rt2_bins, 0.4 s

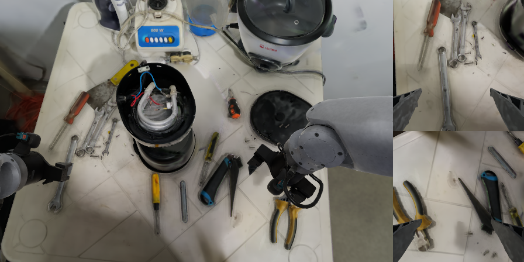R 295 -159 140, -16 26 -95, 55 83 13, 82. L 289 335 137, 42 -7 -90, -14 -99 1, 82. Camera 102 -21 909, 37 4 -93, 12 -99 0

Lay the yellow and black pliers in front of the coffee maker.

0 118 101 105 112 123 165 3 142 157 133 130 129 141 1
